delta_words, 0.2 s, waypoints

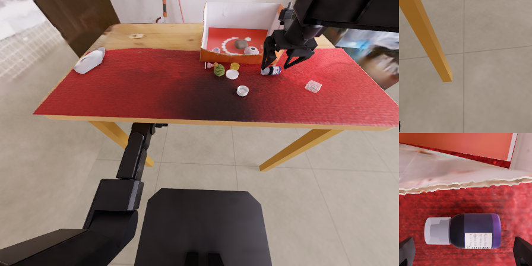R 249 248 402, -2 98 22, 100 1 7, 74. L -220 496 407, -3 50 87, 99 15 -5, 99. Base. Camera 286, 0 86 50, 100 0 0

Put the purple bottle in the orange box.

R left 1 down 8 near 1 tipaway 0 open 1 B500500500
